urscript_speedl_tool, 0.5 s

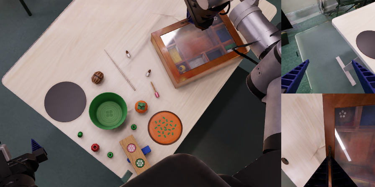R 161 1030 541, -9 96 25, 41 26 -87, 7. L -366 1019 116, -34 60 72, 91 3 41, 103. Camera 1105, 0 96 27, 100 0 0

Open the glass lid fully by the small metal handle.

speedl(in_tool([0.002, -0.001, -0.055, 0.26, -0.18, -0.01]), a=5) # right
rq_move(249) # right
speedl(in_tool([0.000, 0.000, 0.000, 0.00, 0.00, 0.00]), a=5) # left
rq_move(0) # left
